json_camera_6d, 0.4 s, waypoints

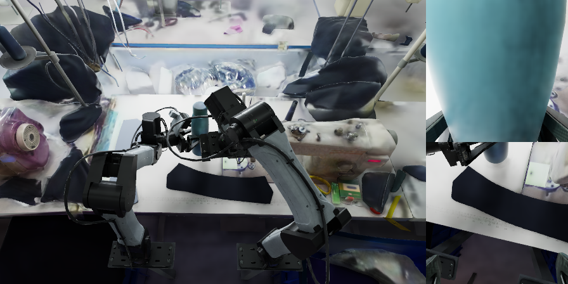R 22 25 702, -21 25 94, 97 -8 24, 88. L -56 -34 940, 87 -20 46, 47 64 -61, 62. Camera 915, 0 -53 -85
{"right": {"position": [0.022, 0.025, 0.702], "rotation": [-0.135, -0.965, 0.226, 0.968, -0.080, 0.239], "gripper": 0.088}, "left": {"position": [-0.056, -0.034, 0.940], "rotation": [0.167, -0.743, -0.648, 0.471, 0.638, -0.609], "gripper": 0.062}}

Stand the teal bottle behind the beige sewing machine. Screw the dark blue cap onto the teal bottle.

{"right": {"position": [0.027, 0.032, 0.690], "rotation": [-0.195, -0.963, 0.185, 0.951, -0.139, 0.277], "gripper": 0.088}, "left": {"position": [-0.043, -0.103, 0.915], "rotation": [0.143, -0.658, -0.739, 0.426, 0.715, -0.555], "gripper": 0.022}}
